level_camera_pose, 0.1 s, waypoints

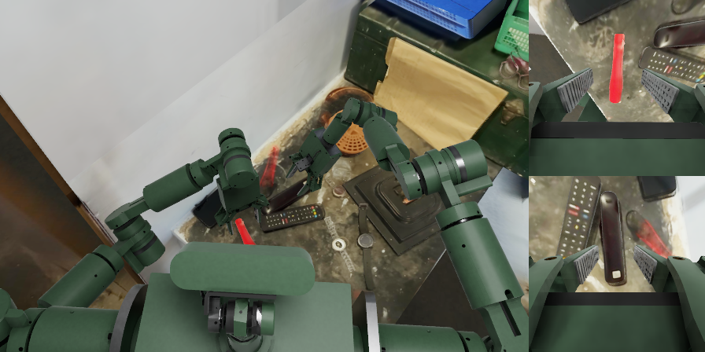R 94 1082 654, -31 95 -1, -49 -15 86, 56. L -55 1051 506, 4 100 -9, 89 0 45, 73. Camera 1145, 0 85 53, 100 0 0
R523770414469595499451485586056 L486763377504600491589500545073

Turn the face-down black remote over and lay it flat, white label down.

R528770414478598501443486581058 L486763377504600492589500545075
